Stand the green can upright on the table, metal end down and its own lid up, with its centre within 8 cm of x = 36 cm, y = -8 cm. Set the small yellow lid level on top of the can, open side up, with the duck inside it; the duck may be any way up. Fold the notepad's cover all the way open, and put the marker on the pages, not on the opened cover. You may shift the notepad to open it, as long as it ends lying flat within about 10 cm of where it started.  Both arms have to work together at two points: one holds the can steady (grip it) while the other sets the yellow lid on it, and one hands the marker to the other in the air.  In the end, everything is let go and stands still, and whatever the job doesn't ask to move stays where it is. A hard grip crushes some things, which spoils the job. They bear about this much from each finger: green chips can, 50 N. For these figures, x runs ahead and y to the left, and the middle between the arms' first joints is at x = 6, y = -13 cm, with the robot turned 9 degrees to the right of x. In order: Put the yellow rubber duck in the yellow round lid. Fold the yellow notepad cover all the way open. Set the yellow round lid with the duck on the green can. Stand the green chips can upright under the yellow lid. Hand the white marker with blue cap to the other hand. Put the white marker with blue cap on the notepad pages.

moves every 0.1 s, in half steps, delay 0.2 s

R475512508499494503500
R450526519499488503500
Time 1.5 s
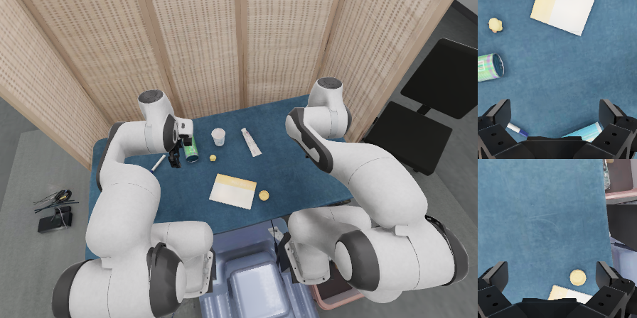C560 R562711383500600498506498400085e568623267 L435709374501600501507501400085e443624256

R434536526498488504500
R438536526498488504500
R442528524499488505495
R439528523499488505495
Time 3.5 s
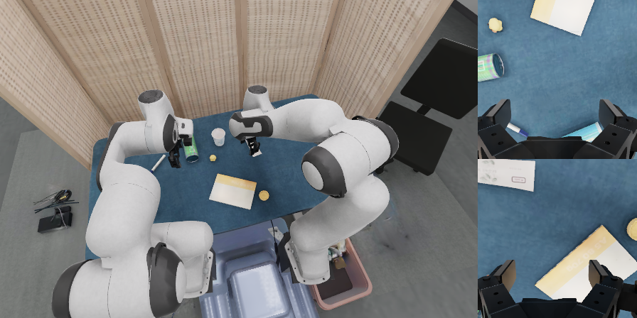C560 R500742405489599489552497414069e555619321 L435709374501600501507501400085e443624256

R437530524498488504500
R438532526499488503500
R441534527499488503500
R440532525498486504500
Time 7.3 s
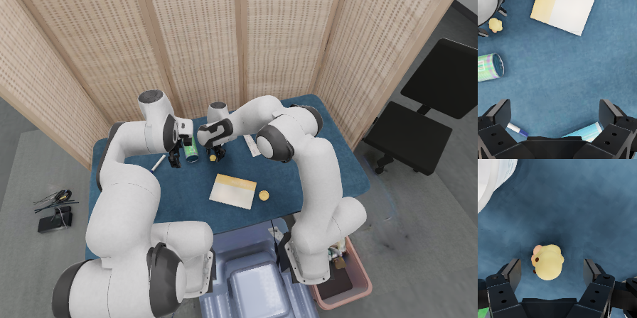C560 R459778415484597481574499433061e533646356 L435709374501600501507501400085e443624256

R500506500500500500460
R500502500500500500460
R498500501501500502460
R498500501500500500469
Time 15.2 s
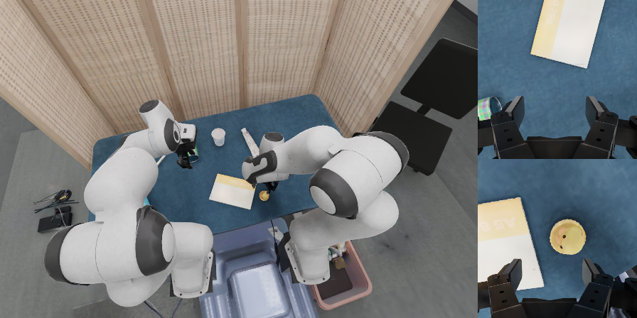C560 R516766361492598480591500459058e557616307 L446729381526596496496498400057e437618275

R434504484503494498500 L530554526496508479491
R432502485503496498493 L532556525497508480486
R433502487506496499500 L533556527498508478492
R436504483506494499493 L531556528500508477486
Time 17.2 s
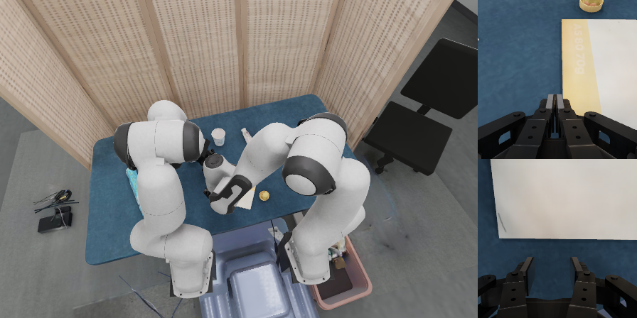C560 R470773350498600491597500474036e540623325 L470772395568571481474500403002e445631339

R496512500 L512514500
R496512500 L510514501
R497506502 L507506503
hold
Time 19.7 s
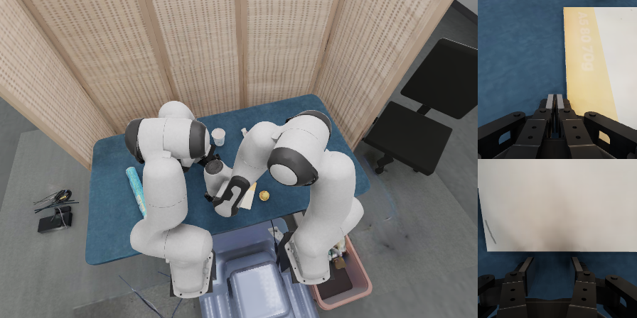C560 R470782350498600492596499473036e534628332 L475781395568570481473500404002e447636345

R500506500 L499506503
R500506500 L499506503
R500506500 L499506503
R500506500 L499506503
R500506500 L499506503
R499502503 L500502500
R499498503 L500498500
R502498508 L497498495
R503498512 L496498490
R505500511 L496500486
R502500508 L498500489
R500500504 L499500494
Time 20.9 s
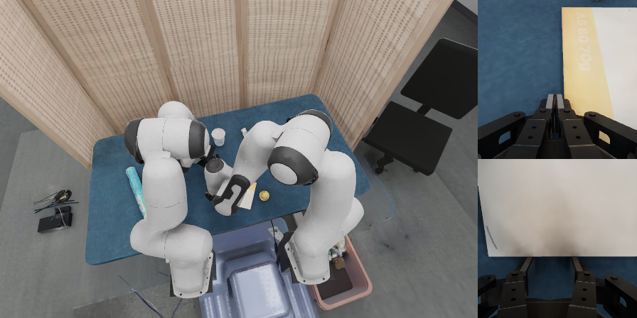C560 R470782352498600492596500473036e534628332 L475781393568571481473500404002e447635345

R500500504 L499500494
R500500504 L499500494
R500500504 L499500494
R500500504 L500500493
R500500504 L500502493
R500500504 L500502493
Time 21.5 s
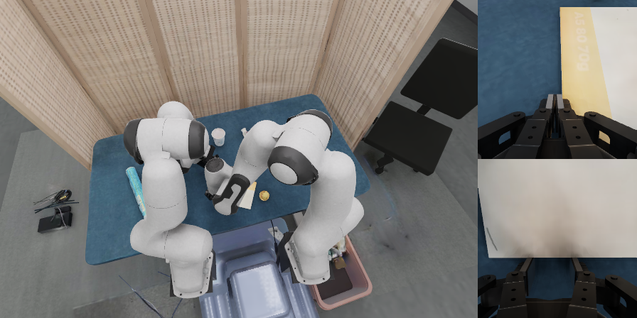C560 R470782352498600491596499473036e534628332 L475781393568571481473500404002e447635344

R500500504 L500502493
R500496504 L499500491
R501494506 L499500491
R504494507500498500500 L498500492499498498498
R507494507500494500500 L496500493499494498498
R515496505501486502500 L492502491498488497498
R522496505501482502500 L492502491497484495498
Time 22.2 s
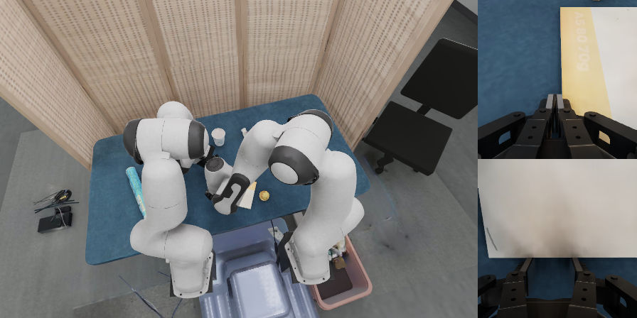C560 R471782352499600491597499475036e535628332 L474780394569570483476500403002e446635344

R527496507501476502500 L490500492498476492498
R530496510500472500500 L490500492498472489498
R534498510502470499500 L489500490500470488498
R537498510503468501500 L492500486500468488498
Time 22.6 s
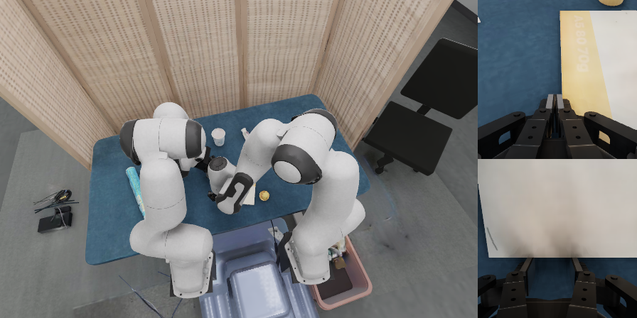C560 R476782352500600490600499493036e537627332 L472781394575567495493500400002e444634344

R541496513501466502500 L493500485500466488498
R543496516501464502500 L495500484503466489498
R541496517501466502500 L498500485503466489498
R538496516503466501500 L498500482503466489498
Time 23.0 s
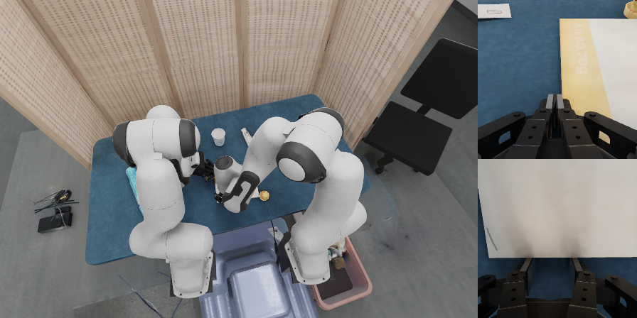C560 R484782354502600490598500519036e541626332 L469781393579560515519500402002e441633343

R535496519501468502500 L503500482505470490498
R533496520501472502500 L504500484505472490498
R528496518501476502500 L505500485502476492498
R521496515503478501500 L508500486503480493498
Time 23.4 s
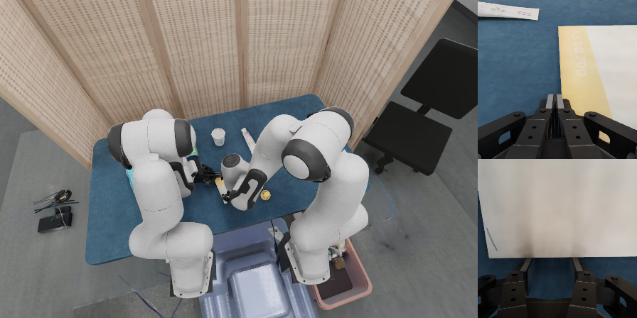C560 R493782356504599491591500542036e544625332 L468780391577553536542500409002e438633342

R512496512503486501500 L507500489502486496498
R508496509501492502500 L508500490502492496498
R501486509 L506500494
R497476507 L506502494
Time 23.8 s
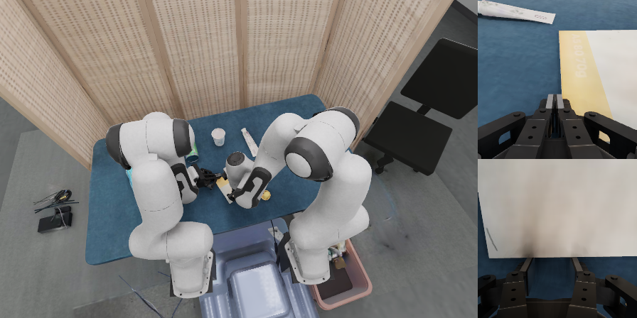C560 R497782358505600492585500552036e547623331 L468780389573550546553500415002e438633342

R493470504 L506504494
R493470504 L507502493
R491464508 L507500496
R492458510 L507500496
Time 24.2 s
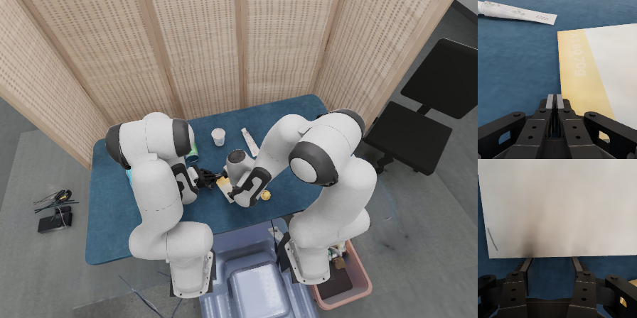C560 R497777359505600492585500553036e548621326 L468781389573550546553500415002e437633342

R489452513508500505500 L507500496
R488456515511500507500 L506500494
R489458516519500512500 L505500497
R487460517524500516500 L503500498
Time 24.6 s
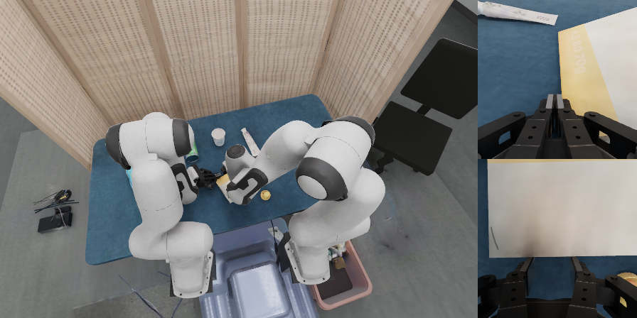C560 R495769361503600496585499553036e550618315 L468780390573550546553500415002e437633342

R483462522525500525500 L500498504
R481468523520498530500 L496496509
R483478529518498526500 L486496523
R479482534521498522500 L480498529
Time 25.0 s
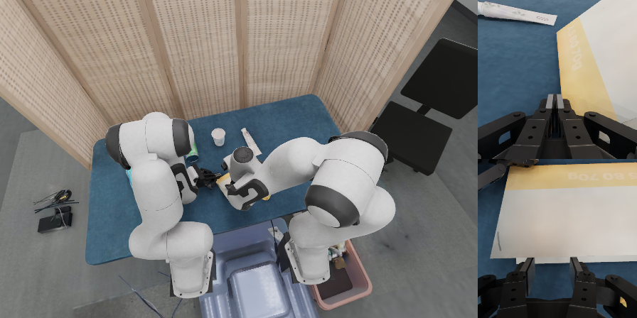C560 R492761366487598512584504553036e551617305 L468780390574550545552500415002e437633342

R470484539517498516500 L478502530
R469484545512498512500 L480504529
R465478554505500504500 L481502526
R464478557 L481500526
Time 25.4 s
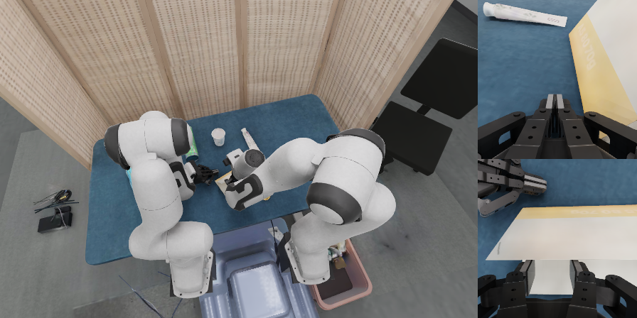C560 R485756376475594524583508555036e551617308 L463780397574550546552500415002e436634343

R479490531 L489500513
R475494532 L493502511
R469494533 L493502511
R476492538 L492502514
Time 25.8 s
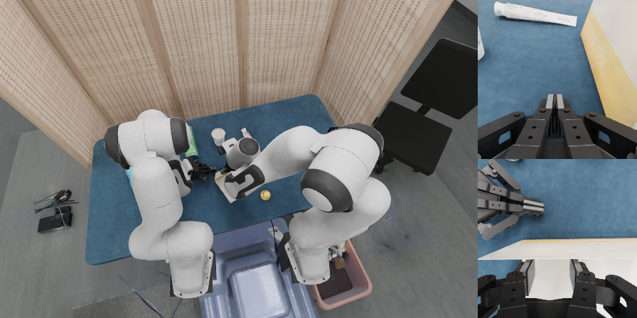C560 R481753383475594524583508555036e551618313 L461780399574550545552500415002e435635344

R483500534 L493502511
R479502520502500499500 L497502507
R477502524 L497500507
R486504523 L497500507
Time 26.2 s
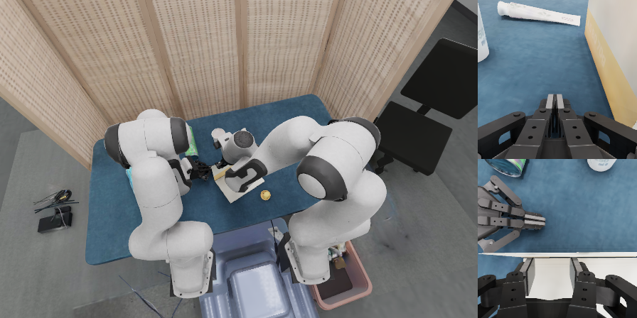C560 R476752392475594525583507555036e551619320 L460780401574550545552500415002e435635344

R490502511 L496502505
R489500505 L498502504
R490502506 L498502504
R490504511 L498500504
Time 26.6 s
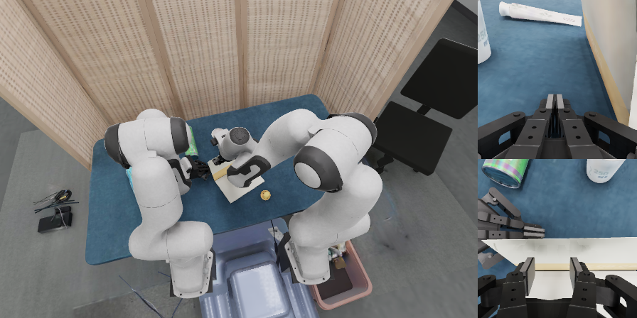C560 R474752395475594525583507555036e550620324 L460780402574550545552500415002e435635345

R490506511 L496500505
R489504509 L498500504
R490504506 L499500503
R495502503
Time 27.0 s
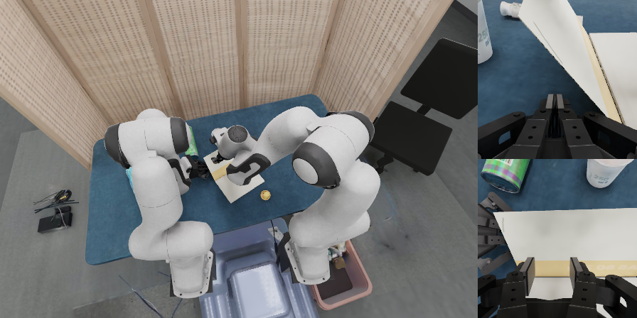C560 R473753397475594525583507555036e550621327 L459780402574550545552500415002e435635345

R496502498
R497502495
R497500495
R498500497
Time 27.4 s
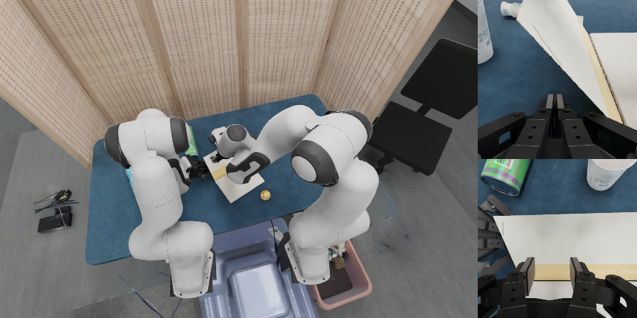C560 R472753398475594525583507555036e550622328 L459780402574550545552500415002e435636345

hold
hold
R512504488496508498500 L478502506500482500498
R525508480491514496500 L455502511498466501498
R534506475489516497500 L443502502501466502498
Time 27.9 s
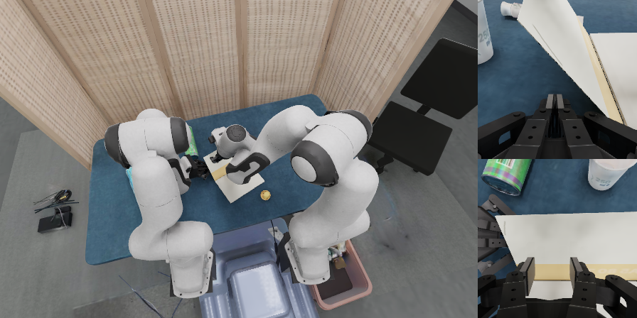C560 R473754397476594524585508553036e550621327 L458780403572550548556499417002e434635344

R533504477490516499500 L450496498501474502498
R534506479490516499500 L450496491501484502498
R531506478490516499500 L454496482501490502498
R530504477490514499505 L457478475
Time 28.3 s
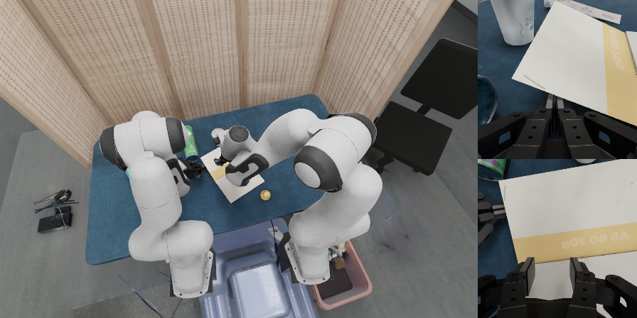C560 R480755392481596520591510541036e551620323 L447780403561551561571500430002e432634342

R530504477491514496505 L459460476
R533506477489516497505 L466446479
R532506480490516499500 L469446479
R531506478490516499500 L475452490496496500498
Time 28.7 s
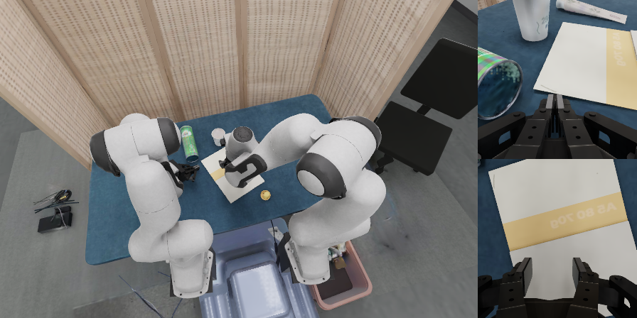C560 R486757388484598514595511529041e551619318 L438774399559550563573500432002e429630336

R530506477492516498500 L477454500492494502498
R530506477489516497505 L483458515483486506514
R533506477490516499505 L487462522474478507510
R532504480490516499505 L494468529470476509516
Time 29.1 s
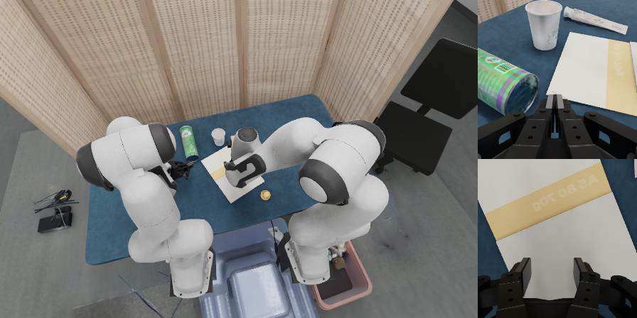C560 R492759383487599508598512516044e552618314 L433764400555555563577496436005e431623324

R532506480492516498500 L498472534469476507508
R530506477489516497500 L492480540469476507514
R530506477490516499500 L492484540470476509508
R531504478490516499505 L490490541472476508513
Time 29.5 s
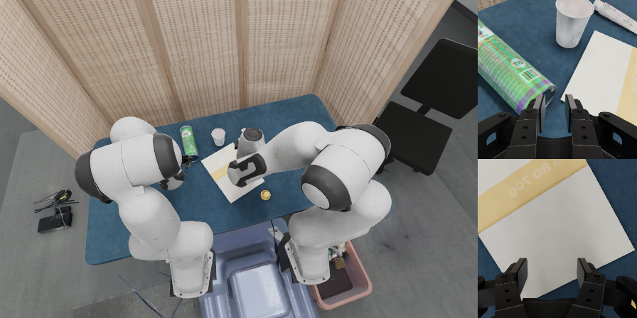C560 R500760378489599502599511501049e553617311 L431758408539573556588488455026e436620317

R533506477490514499505 L492494540472478508508
R530506477489516497505 L491500543469478507513
R531506478490516499500 L489500544469476507508
R531504478492516498500 L490502541472478508514
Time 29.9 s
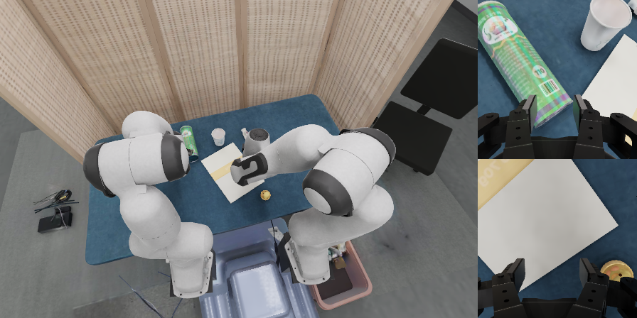C560 R506762374490599496599509489054e553617308 L430757415528584547595485471039e439620319

R520502487495508499500 L492504526483486506508
R518502487495508499500 L491504524483486506506
R509502492496506500500 L492502514488490503500
R520504487495510499500 L491504531480486505508
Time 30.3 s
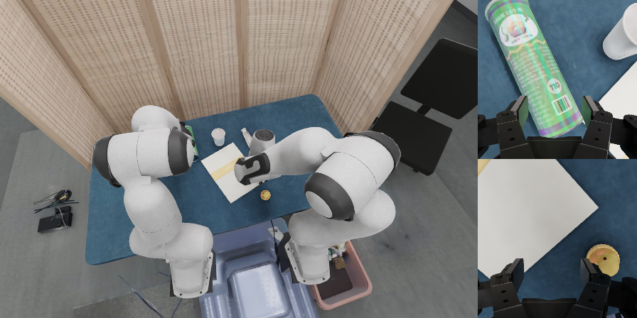C560 R511763370491599491598507480056e554616306 L428758423518592535598486487053e441623325

R527504483492514498500 L491508538475478506508
R536506478490516499507 L486510551469474510513
R532506480490516499507 L490506553469476510508
R528506481492514498506 L488506545472478508514
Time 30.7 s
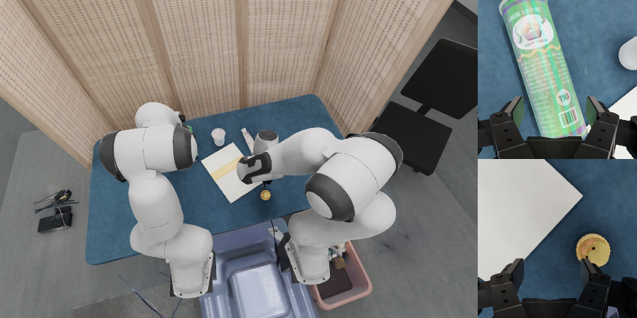C560 R515764367491599486595505471059e555616305 L427759430511597523599488502063e443626331

R523504484492512498500 L490504537477482505508
R520502487495510499500 L493504527482486504505
R510500494497506499500 L495502515490492504500
R509500495498506501500 L497500514492494502508
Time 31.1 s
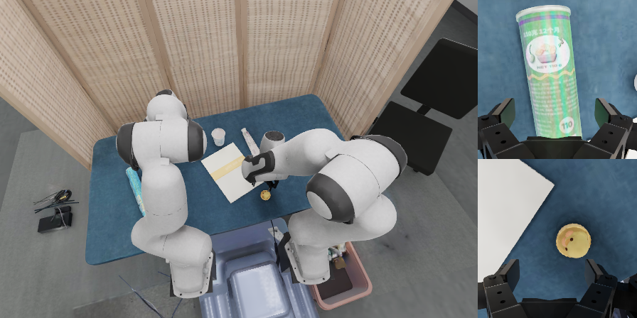C560 R521765364491598481592501461064e556616304 L425760438505600506598494518077e447631340

R509502492498506501500 L496502509491492501508
R514502492496504500500 L494502518489492502506
R510502494497504499500 L497502518490494504500
R510500496497504499500 L497502514492494502500
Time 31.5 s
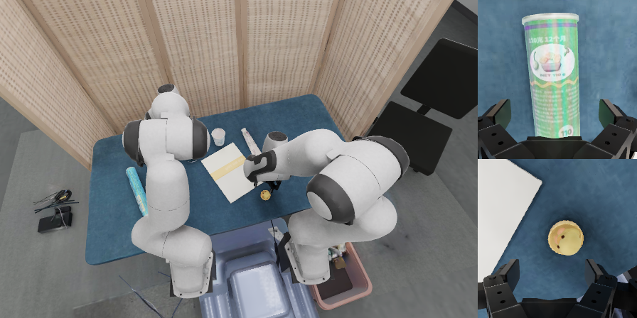C560 R522766362490597479591501458064e556616304 L425761441503600500597497523085e449635344

R509500495497504499500 L497500514492492502500
R509500495 L496500509494494501500
R506500499 L499500505
L498498501
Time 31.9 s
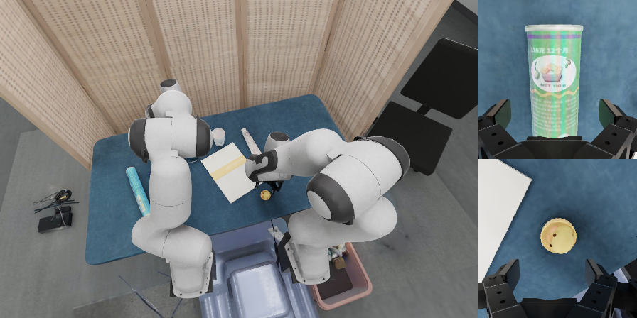C560 R524766361490597478590499456064e556616304 L424761443502600495596500527085e449637346

hold
hold
hold
hold
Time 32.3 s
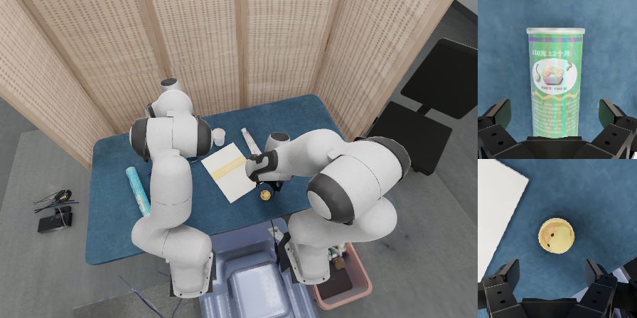C560 R524766361490597478590499456064e556616303 L424761443502600495596500527085e450638347

hold
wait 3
R503516501 L502520492489500497500
R504534502 L506538482478500495500
R504548502 L506550487473500493500
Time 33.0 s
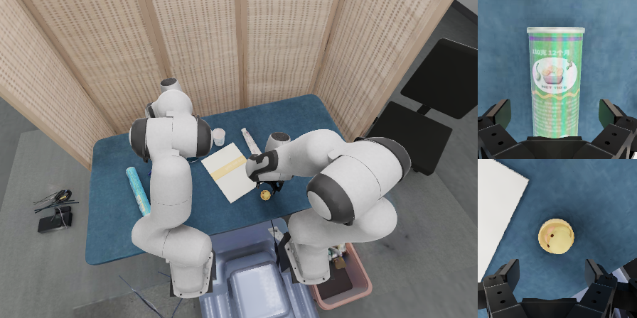C560 R525767361490597478590500456064e556617307 L424763441503599490596500527085e449641350

R502546503 L507544493476500491500
R500524504 L505522497487500494500
R501518502 L502516496490500495500
R501520502 L505518492488500496500
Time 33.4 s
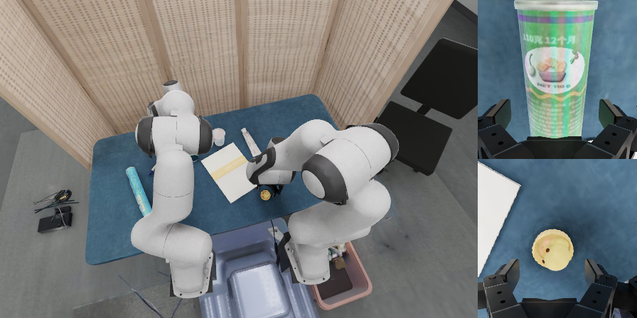C560 R525775361490597478590500456064e555618317 L425771438507597475596500527085e449647356

R501526502 L505526492485500495500
R502522503 L503524501489500497500
R500510504 L504510500493500497500
R499508503 L504506502
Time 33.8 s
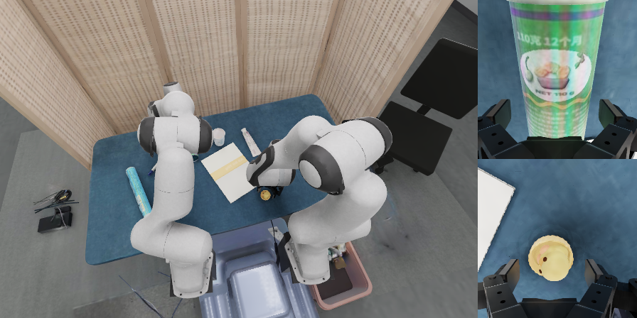C560 R526779361490597478590500456064e555619321 L426775436509594467596500527085e448651358

R498512501 L502510499
R498516501 L502516499
R498512501 L503516501
R499506503500502500460 L503512501502498499460
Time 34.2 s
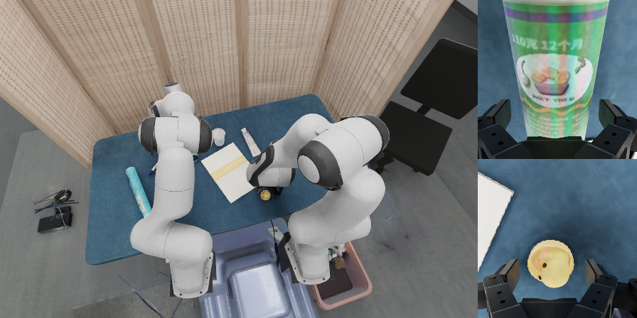C560 R526780361490597478590500456064e554620324 L426777436509594466596500527085e448653360

R499504503500502500460 L501508502502498499460
R498504501500500500460 L500506500500500500460
R497504499498500501460 L501502502500500500460
R497504499498500501460 L501502502500500500460
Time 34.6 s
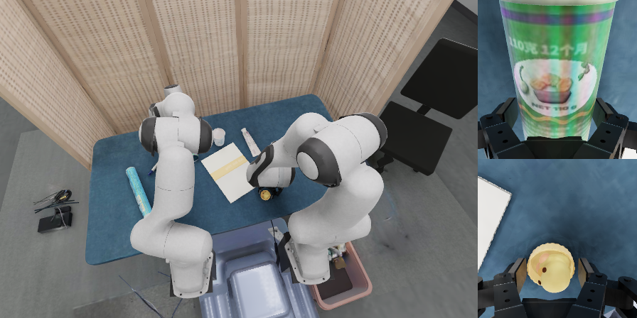C560 R526781362489597479589500455044e554620326 L426778436510594467596500527065e448653360

R497504499498500501460 L501502502500500500460
R497504499500500500460 L501502502500500500460
R497504499
R497504499
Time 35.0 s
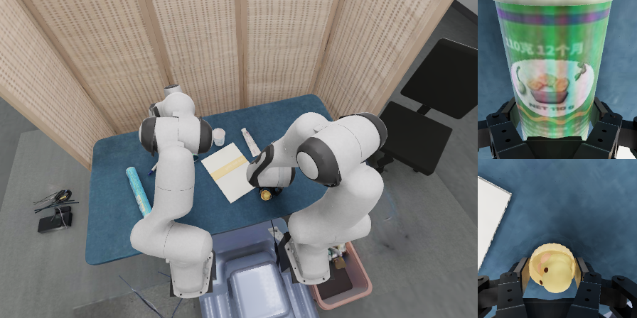C560 R526781362489597478589500455044e555619324 L426778436509594467596500527065e447651358

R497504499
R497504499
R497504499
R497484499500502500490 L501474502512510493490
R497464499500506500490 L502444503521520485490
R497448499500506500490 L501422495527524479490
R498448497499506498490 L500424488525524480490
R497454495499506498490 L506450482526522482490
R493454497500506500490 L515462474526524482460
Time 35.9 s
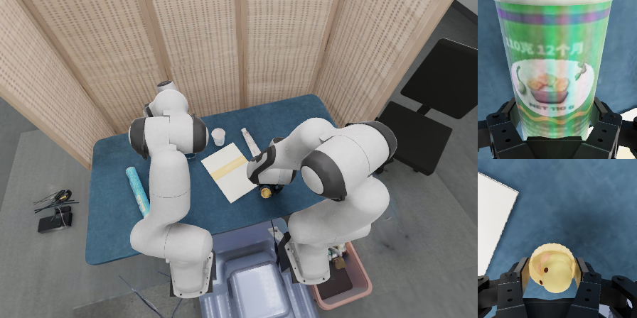C560 R526772362488597479587500451044e555617313 L426765437517597481598485509061e444641351

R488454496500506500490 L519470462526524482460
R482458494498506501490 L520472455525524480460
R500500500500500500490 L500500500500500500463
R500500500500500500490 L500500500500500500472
